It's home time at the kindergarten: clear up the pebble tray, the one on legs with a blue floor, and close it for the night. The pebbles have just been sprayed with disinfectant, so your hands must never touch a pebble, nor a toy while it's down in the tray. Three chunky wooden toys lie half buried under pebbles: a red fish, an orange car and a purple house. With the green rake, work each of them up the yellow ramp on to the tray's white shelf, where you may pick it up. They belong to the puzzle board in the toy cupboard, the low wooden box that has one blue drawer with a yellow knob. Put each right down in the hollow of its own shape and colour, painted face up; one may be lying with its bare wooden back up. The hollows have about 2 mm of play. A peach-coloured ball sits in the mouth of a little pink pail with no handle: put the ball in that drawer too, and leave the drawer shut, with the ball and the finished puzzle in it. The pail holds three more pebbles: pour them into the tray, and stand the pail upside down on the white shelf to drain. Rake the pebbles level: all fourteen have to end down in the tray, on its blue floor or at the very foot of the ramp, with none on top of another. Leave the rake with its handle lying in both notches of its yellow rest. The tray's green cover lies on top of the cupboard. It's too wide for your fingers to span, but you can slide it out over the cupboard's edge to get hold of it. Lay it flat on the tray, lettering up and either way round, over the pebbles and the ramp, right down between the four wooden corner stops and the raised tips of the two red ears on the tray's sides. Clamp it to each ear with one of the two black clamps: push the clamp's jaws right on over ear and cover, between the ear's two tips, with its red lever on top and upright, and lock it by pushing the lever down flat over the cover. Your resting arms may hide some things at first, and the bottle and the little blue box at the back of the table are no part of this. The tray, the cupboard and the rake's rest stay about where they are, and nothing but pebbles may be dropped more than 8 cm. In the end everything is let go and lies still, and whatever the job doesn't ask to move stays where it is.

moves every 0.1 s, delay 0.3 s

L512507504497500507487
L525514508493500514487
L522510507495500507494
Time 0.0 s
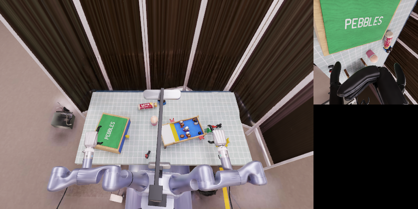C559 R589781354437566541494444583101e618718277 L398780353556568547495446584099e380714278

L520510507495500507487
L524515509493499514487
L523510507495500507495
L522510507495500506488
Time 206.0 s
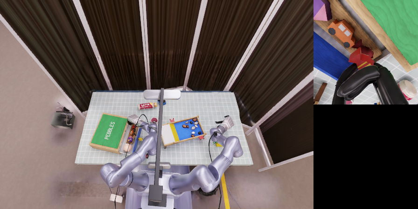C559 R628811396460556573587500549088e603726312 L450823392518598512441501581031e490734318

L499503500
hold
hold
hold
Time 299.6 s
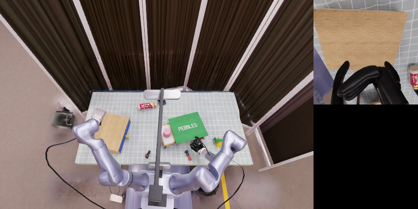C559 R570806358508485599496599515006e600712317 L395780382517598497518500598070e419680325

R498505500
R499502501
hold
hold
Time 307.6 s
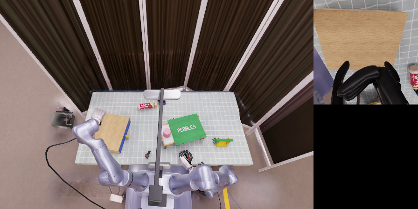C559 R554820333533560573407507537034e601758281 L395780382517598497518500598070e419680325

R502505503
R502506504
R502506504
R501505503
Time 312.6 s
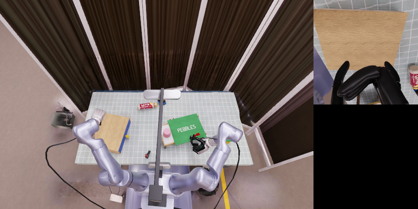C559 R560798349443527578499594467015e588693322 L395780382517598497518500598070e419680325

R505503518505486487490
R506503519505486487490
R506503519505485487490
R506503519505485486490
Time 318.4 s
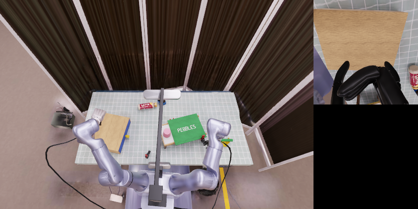C559 R587815347427557539566574515015e575691328 L395780382517598497518500598070e419680325

R498500506
R498500505
R499499504
R499499503
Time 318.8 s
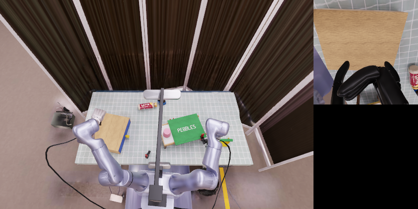C559 R586815350427557539566574515015e574691329 L395780382517598497518500598070e419680325

R499500503
R499500504
R499499505
R500500500
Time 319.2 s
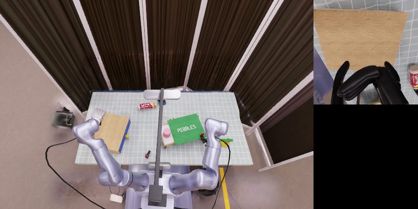C559 R586815351427557539566574514015e573692329 L395780382517598497518500598070e419680325

R500500500500500500490
R500499501
hold
hold
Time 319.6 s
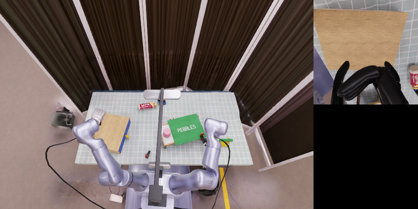C559 R586815351427557539566574514015e573692329 L395780382517598497518500598070e419680325

hold
R500499501500500500521
R500499500500500500521
R500500500500500500513
hold
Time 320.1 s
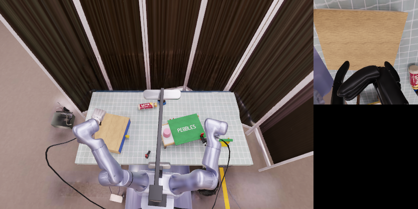C559 R586815351427557538566574514016e573692329 L395780382517598497518500598070e419680325

hold
hold
hold
hold
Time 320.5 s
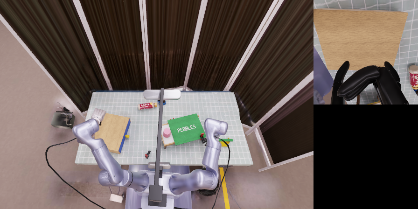C559 R586815351427557538566574514026e573691329 L395780382517598497518500598070e419680325

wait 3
R503489497
R507478494
R506477497498499495500
R502481500496498490500
R496485503494496486500
R495488502493496484500
R495491503494495483500
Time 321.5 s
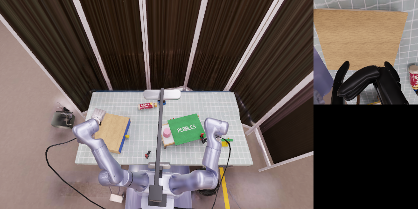C559 R588807350430561538569571512026e569687328 L395780382517598497518500598070e419680325

R496492503495495482500
R497495502497495481500
R497497501499494481500
R498500499501494482500
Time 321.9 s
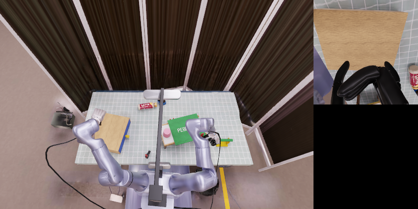C559 R586803351444578530583555510026e547688330 L395780382517598497518500598070e419680325

R500501499502494482500
R500502500503494483500
R500503500504494483500
R500503500504495485500
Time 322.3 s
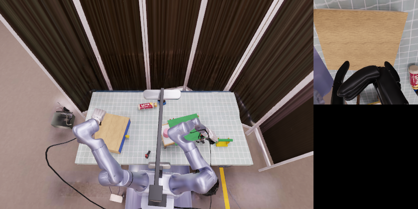C559 R585802352465589528593533515026e525697326 L395780382517598497518500598070e419680325

R500503501503495487500
R501502502502496489493
R500501503502497491493
R499500503501498495487
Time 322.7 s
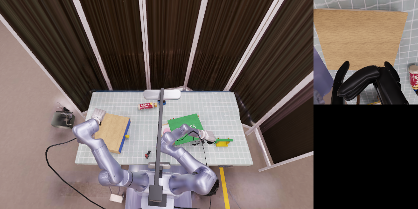C559 R585803352483593531597511522026e509710318 L395780382517598497518500598070e419680325

R499500504500499498489e500500500
R499499506501500499491e503496504
R498500505500500500495
R497499507499500500496
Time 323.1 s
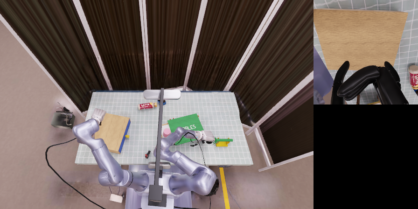C559 R585803354491594533597500526015e505718313 L395780382517598497518500598070e419680325

R497498510
R497497513
R498497513
R497498513
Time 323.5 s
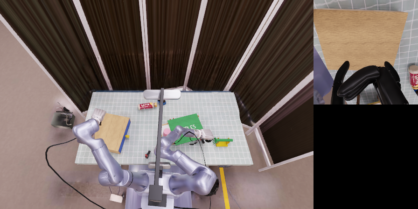C559 R584803357491594533597500526000e506717315 L395780382517598497518500598070e419680325

R497499513
R497501513
R498503513e510499510
R498505512e510501510
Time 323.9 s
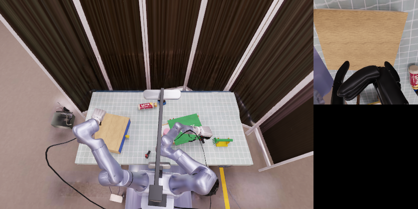C559 R583802362491594533597500526000e508717317 L395780382517598497518500598070e419680325

R497507511
R497509510
R499509508
R500507505
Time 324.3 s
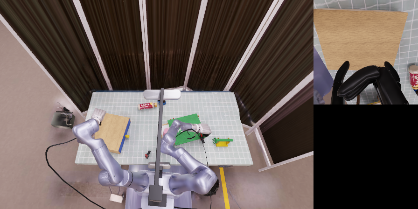C559 R581804367491594533597500526000e512718320 L395780382517598497518500598070e419680325

R500506503
R500506502
R500507503
R501505502
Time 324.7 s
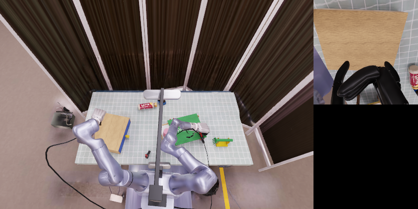C559 R581807370491594533597500526000e514721322 L395780382517598497518500598070e419680325

R501505501e505499504
R501505501e506500504
R500504500
hold
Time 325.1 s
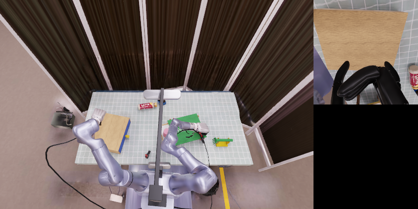C559 R580809371491594533597500526000e515723323 L395780382517598497518500598070e419680325

hold
hold
hold
R500489500 L512505492498501496492
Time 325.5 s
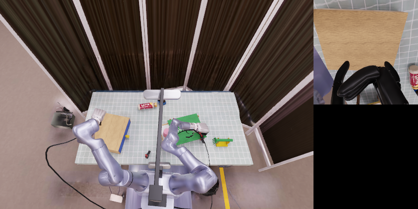C559 R581810371491594533597500526000e517722324 L395780382517598497518500598070e419680325

R500477500 L524510484497502491492
R500471501 L528511481497502489500
R501473503500496501500 L527511482497502490494
R504474504499494502500 L528511482497503490494
R504475505500494502500 L528511482497503489500
R506476507499492502500 L528512481497502489493
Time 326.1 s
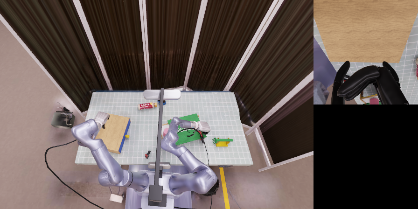C559 R581803371491594532597500526000e515716323 L404784376528596492521502598063e417681325

R509476507498489503500 L529513481496502489493
R510476508499490503500 L529512481496502489500
R510477507499489503500 L528512481497503490493
R510478508498488503500 L529512480497503489493
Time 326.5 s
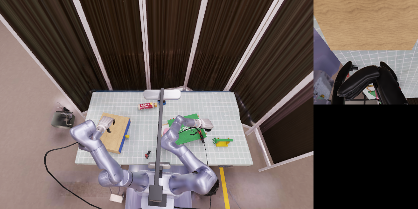C559 R584793372485595528593504537000e515706322 L415788368542590487524503597054e414683325

R510478508498489503500 L529512481496502489500
R510481508499489503500 L529512481496502489500
R510483506499488502500 L529512480497503489500
R510484505499488502500 L528512480497503489500
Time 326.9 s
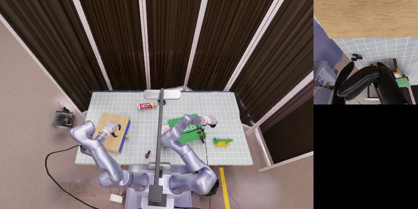C559 R588785375477595522586509551000e518696322 L426793361554582481528503596045e411689326

R509486505499489502500 L529512481496502489500
R508488505500489501500 L530512481496502489500
R508490504500489500500 L529512481497502489500
R508493503500488500500 L528512481497502489500
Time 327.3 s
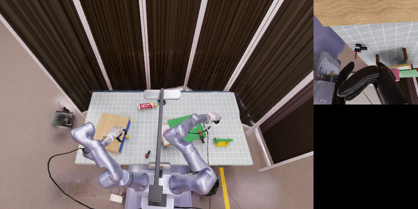C559 R592779377471595515575513565000e523688321 L437798353565572475532504595045e408697328

R508494503500488500500 L529512481497502489500
R508495501500488499500 L528511481497502489500
R507496502501488499500 L528511481496503489500
R507498501501488498500 L529511480496503488500
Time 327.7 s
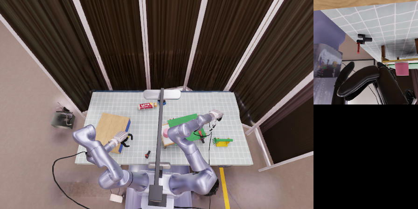C559 R595775379469595509563513576000e526685321 L448802345575560470535503594045e406707329

R507499501501489498500 L529511481497502489500
R507500501501489498500 L528511481497502489500
R506501501501489498500 L526510483497502490500
R505501500501491499500 L523509484497502491500
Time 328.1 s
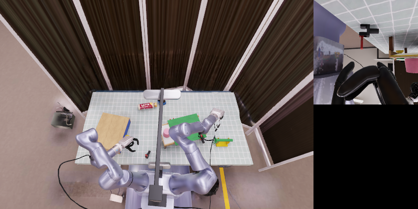C559 R597774380470595505549512586000e527687323 L460807337582546465539502592045e405719328

R504501500501493499500 L519507488498501493500
R503500500501496499500e501507504 L511503493499501496500
R504502500502492498500 L504500498
R506504500503485497500
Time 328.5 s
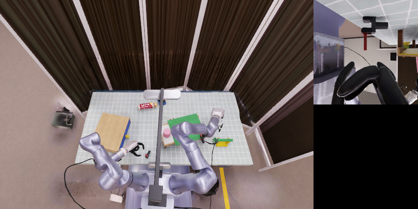C559 R599775380471596501536510593000e529691326 L469811331586533461541501591045e406729327

R508506499503483497500
R508506500503483497500
R506503500502490498500
R505502500502492498500
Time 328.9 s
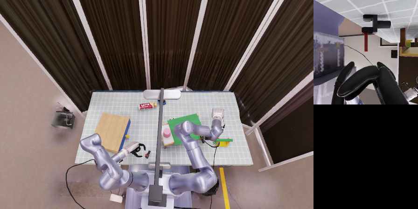C559 R600776380474597499521506598000e533696330 L471811330586531460542501591045e406732326

R505502502503488497500
R505503500502489498500
R506503500502489498500
R506503501503487497500
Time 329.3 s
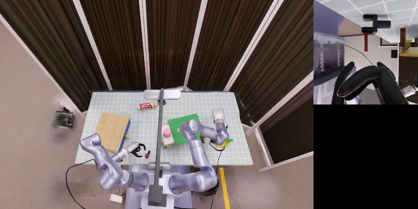C559 R602778380478598498503503600000e542701334 L471811330586531460542501591045e406732326

R506503500502489498500
R503501500501495499500
hold
hold
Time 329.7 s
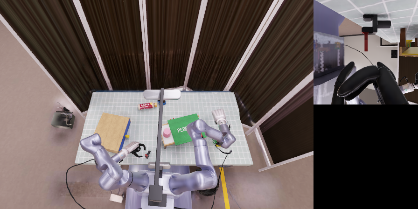C559 R604780380482598497486500599000e551706336 L471811329586531460542501591045e406732326

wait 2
L506508498
L510515496
L508514495
L506511496
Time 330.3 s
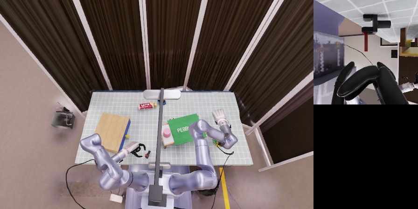C559 R605780380483598497484500599000e554707336 L471812329586531460542500591045e406733326

L506510497
L505509497
L504508498
L503506499
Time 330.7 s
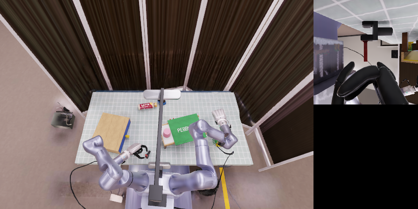C559 R605780380483598498484500599000e554707336 L475817328586531460542500591045e408738325

L503506498
L502506498
L503507498
L502506499
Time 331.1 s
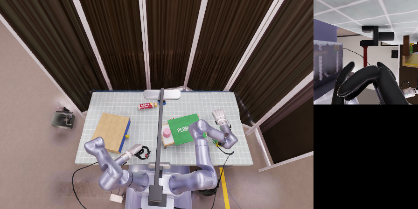C559 R605780380483599498484500599000e554707336 L477819327586531460542500591045e409741325

L501503499
hold
L499501500500500501460
L499501500500500501460
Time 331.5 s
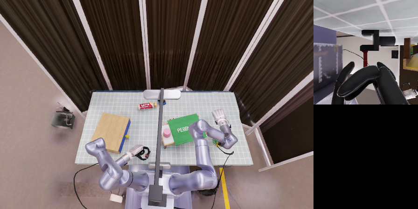C559 R605780380483599498484500599000e554707336 L478821327586531460542500591045e410743324

L499501500500500500487
hold
hold
hold
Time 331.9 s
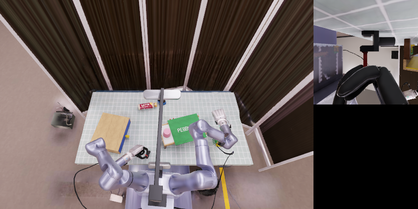C559 R605780380483599498484500599000e554707336 L478821327586531460542500591005e410743324

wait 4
L500480500
L501461501
L503457516501497499499
L505464526500495499499
